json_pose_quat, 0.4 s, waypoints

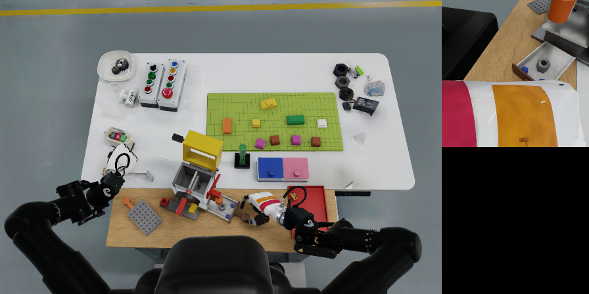R 296 -84 45, -27 78 -56, 95 32 -1, 40, tips -71 108 182, -80 175 201, -69 120 145, -87 120 134, -108 124 127. L 447 352 45, -4 33 -94, 94 -31 -15, 34, tips -1 139 171, 4 197 183, 17 144 132, 32 153 122, 53 161 116. Camera 19 -29 1207, 41 2 -91, 2 -100 -2
{"right": {"position": [0.296, -0.084, 0.045], "rotation": [0.385, -0.516, -0.716, -0.269], "gripper": 0.040, "thumb": [-0.071, 0.108, 0.182], "index": [-0.080, 0.175, 0.201], "middle": [-0.069, 0.120, 0.145], "ring": [-0.087, 0.120, 0.134], "little": [-0.108, 0.124, 0.127]}, "left": {"position": [0.447, 0.352, 0.045], "rotation": [0.148, -0.804, -0.570, -0.080], "gripper": 0.034, "thumb": [-0.001, 0.139, 0.171], "index": [0.004, 0.197, 0.183], "middle": [0.017, 0.144, 0.132], "ring": [0.032, 0.153, 0.122], "little": [0.053, 0.161, 0.116]}}

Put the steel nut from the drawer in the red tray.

{"right": {"position": [0.312, -0.044, 0.055], "rotation": [0.357, -0.495, -0.757, -0.231], "gripper": 0.039, "thumb": [-0.071, 0.108, 0.181], "index": [-0.080, 0.174, 0.201]}, "left": {"position": [0.447, 0.352, 0.046], "rotation": [0.148, -0.805, -0.570, -0.079], "gripper": 0.038, "index": [0.004, 0.196, 0.183]}}
